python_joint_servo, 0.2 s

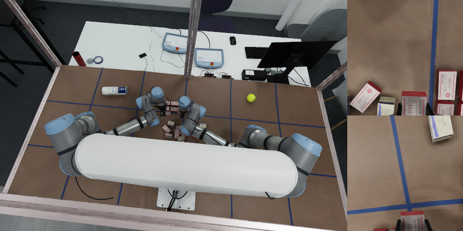R joints 34 -33 69 -83 99 167, 580 -2 79, 21 -2 -98, -96 18 -21, 39. L joints -43 -131 -81 -104 -123 -152, 555 147 87, -1 -15 -99, 100 -1 -1, 38. Camera -162 29 1573, 43 3 -90, 9 -100 1
right.servo_j([0.587, -0.571, 1.198, -1.441, 1.722, 2.910])
right.gripper.move(0.039)
left.servo_j([-0.753, -2.288, -1.416, -1.810, -2.152, -2.646])
left.gripper.move(0.038)

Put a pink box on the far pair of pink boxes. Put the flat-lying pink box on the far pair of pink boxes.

right.servo_j([0.664, -0.332, 0.770, -1.259, 1.824, 2.742])
right.gripper.move(0.000)
left.servo_j([-0.858, -2.443, -1.100, -1.907, -2.227, -2.556])
left.gripper.move(0.000)
